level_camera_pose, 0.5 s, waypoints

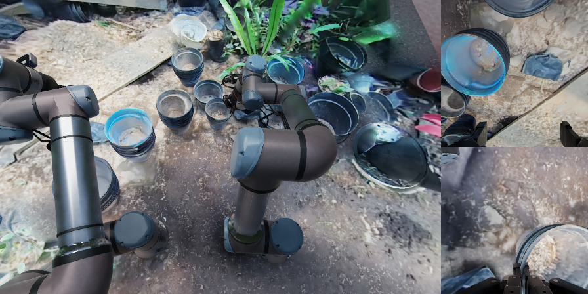R 72 957 694, -23 97 4, -97 -24 9, 5. L -469 645 515, 3 88 47, -100 2 3, 87. Camera 1088, 2 89 46, 100 -2 0
R518739423477597504403476509005 L383661379503588547400502503087

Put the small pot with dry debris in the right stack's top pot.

R543698413482598512414478547000
